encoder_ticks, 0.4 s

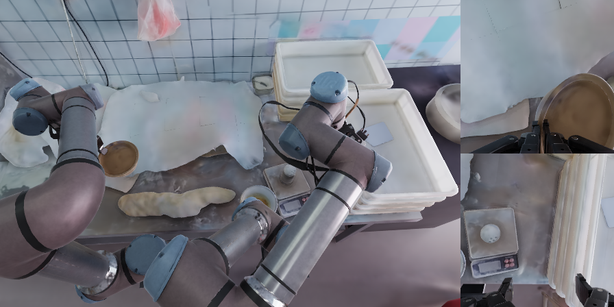R joints 47 -129 119 -93 -102 127, 252 -351 339, 1 -30 -95, 16 -94 30, 74. L joints 111 -86 102 -88 -107 229, 375 433 218, -17 -37 -92, -37 -83 40, 6. Camera -143 -32 1041, 50 -1 -86, -5 -100 -1
2583,577,3403,992,891,3495,74,3313,1070,3206,1044,832,4650,6

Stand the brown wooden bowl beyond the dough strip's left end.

2583,577,3403,992,891,3495,74,3489,1195,3217,989,901,4870,0
